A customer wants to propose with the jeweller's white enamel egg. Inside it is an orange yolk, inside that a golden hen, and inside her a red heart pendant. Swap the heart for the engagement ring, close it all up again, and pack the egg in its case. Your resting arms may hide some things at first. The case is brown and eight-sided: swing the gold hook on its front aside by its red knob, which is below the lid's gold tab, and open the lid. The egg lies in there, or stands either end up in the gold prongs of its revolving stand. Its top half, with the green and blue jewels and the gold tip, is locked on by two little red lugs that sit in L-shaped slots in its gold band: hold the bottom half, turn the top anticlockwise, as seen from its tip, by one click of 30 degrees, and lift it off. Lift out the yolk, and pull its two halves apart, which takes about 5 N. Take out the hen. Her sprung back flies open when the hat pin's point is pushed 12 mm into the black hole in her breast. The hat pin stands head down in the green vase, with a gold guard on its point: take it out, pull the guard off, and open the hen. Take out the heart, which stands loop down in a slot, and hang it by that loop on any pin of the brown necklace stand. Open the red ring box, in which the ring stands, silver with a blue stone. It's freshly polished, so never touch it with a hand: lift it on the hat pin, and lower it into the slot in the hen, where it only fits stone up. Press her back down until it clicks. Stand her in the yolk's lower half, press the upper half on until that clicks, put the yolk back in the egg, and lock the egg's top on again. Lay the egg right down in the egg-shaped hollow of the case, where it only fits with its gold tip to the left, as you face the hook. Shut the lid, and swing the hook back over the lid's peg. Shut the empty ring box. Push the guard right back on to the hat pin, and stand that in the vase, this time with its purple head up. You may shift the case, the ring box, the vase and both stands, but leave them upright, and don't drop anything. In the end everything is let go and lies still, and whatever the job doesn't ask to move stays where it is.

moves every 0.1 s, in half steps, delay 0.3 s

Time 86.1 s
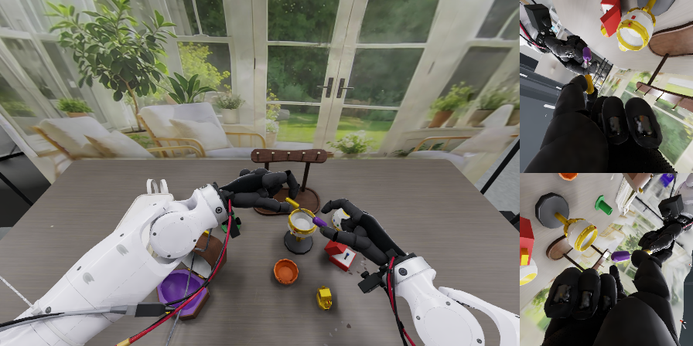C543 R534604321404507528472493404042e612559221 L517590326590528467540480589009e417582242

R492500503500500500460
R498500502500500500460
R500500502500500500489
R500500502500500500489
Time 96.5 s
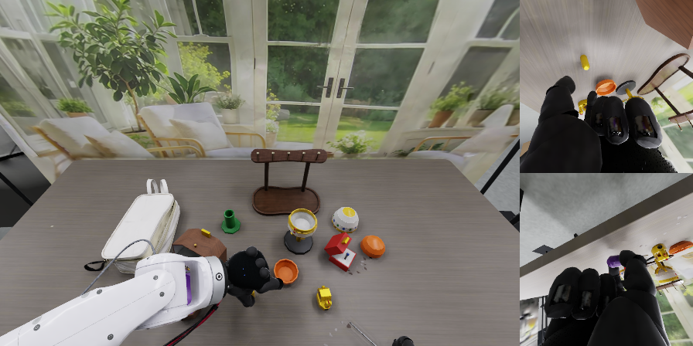C543 R564644268453569556423500436014e585565160 L501636298513599489583495556045e402577237

L554482498511520505500
L564488495513524508500
L566484497513522506500
L564498497511520507500
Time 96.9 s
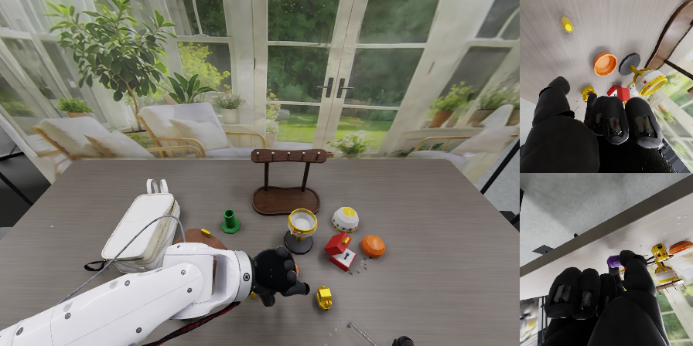C543 R564644268453569556423500436014e585565160 L513632297507600497592494540046e409577244

L562512497511520507500
L560516496509520507500
L540512496507514505500
L530512500506510503500
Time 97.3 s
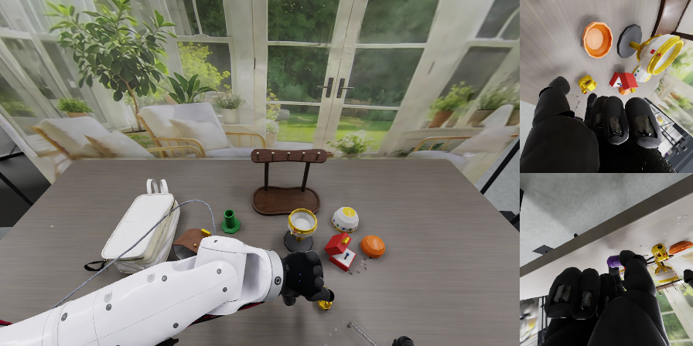C543 R564644268453569556423500436014e585565160 L526631296503600506597496525046e417577249

L526514500505510503500
L526514498505508503500
L520512499505506503500
L516510498502506502500
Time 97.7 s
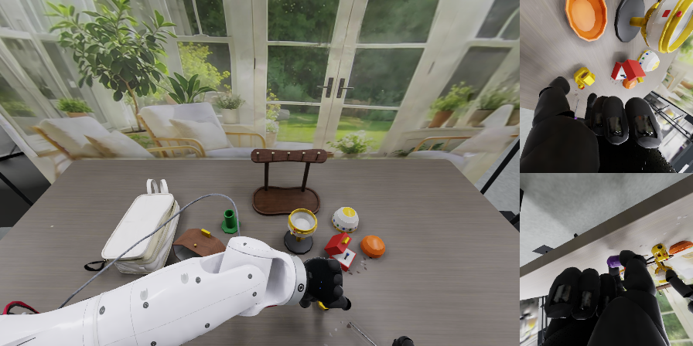C543 R564644268453569556423500436014e585565160 L533634295501600510599498517046e424577253

L514506502502506502500
L514506502
L514508500502504502500
L512508498502506502500
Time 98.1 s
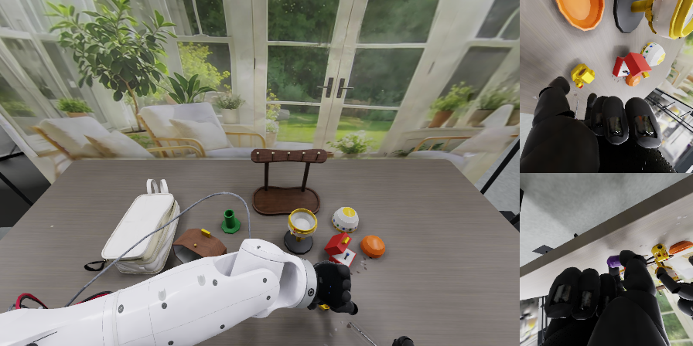C543 R564644268453569556423500436014e585565160 L536636295499599512599499513046e428577255

L508504501
L504500501
hold
hold
